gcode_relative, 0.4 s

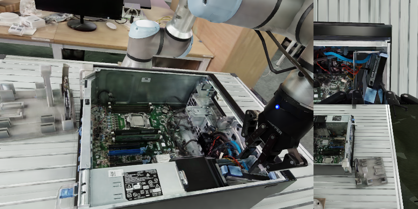R 611 104 197, 6 0 -100, 100 -3 6, 29. Camera 763 -214 491, -70 34 -63, 25 94 23

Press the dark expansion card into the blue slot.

G91 G1 X-66.2 Y-82.3 Z7.5 A2.5 B3.6 C-16.3 S50.1
